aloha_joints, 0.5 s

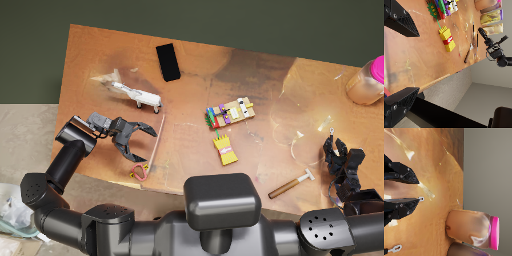R joints -75 -83 150 -95 -91 -52 -15, 377 -538 71, 86 -12 -50, -14 -99 0, 32. L joints -30 58 -49 -80 30 -22 -82, 331 192 129, -30 -81 -50, -94 35 0, 99. Camera 13 58 1315, 32 -1 -95, -1 -100 1
[-0.520, 1.010, -0.858, -1.388, 0.530, -0.388, -1.432, 0.96, -1.304, -1.444, 2.615, -1.666, -1.596, -0.912, -0.268, 0.31]

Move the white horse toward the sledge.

[-0.520, 1.010, -0.858, -1.388, 0.530, -0.388, -1.432, 0.97, -1.283, -1.433, 2.618, -1.639, -1.623, -0.937, -0.251, 0.31]
